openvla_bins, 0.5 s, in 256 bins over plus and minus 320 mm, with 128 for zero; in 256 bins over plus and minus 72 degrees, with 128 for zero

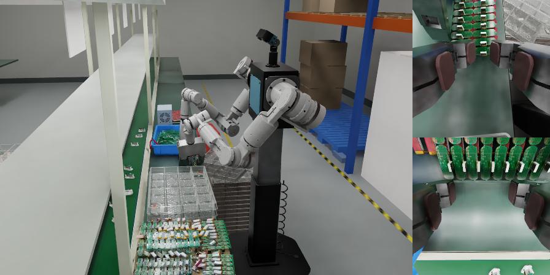R -161 156 2309, -9 94 33, 7 34 -94, 101. L -69 162 2214, 5 50 86, 99 -15 3, 35. Camera 955, 0 -94 -34

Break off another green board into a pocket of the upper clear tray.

128 128 128 128 128 128 255 128 129 131 128 129 128 73
